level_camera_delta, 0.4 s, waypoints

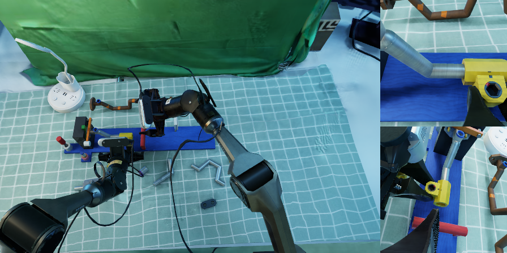R -145 757 396, -76 64 10, -15 -32 93, 97. L -212 859 340, -4 60 80, 100 1 4, 24. Camera 902, 1 90 43, 100 -2 0

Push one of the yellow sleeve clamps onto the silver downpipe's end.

R500500500500500500501 L489497500501499500487
